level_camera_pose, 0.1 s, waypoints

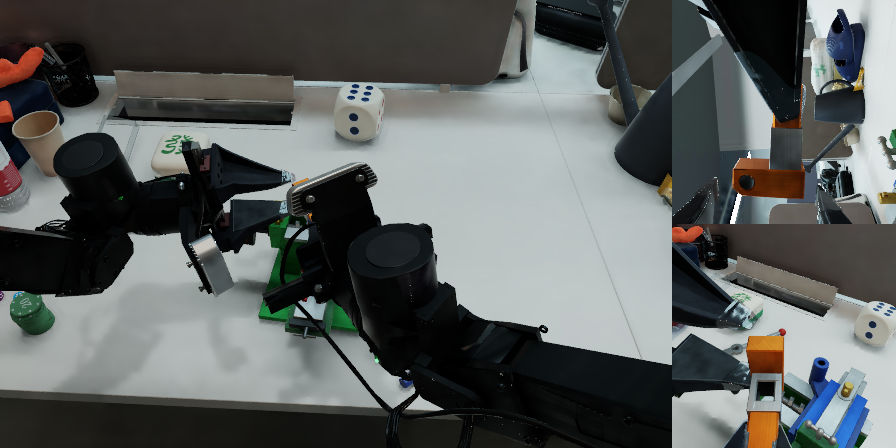R -16 397 363, -40 25 88, 90 -10 43, 14. L -58 386 401, 99 -6 9, 5 99 12, 50. Camera 616, 0 73 68, 100 0 0
R496599341460525588590490543014 L486596350599494509505599512050

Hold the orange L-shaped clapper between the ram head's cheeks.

R497599341460525588590489543000 L479597347599494509505599514037
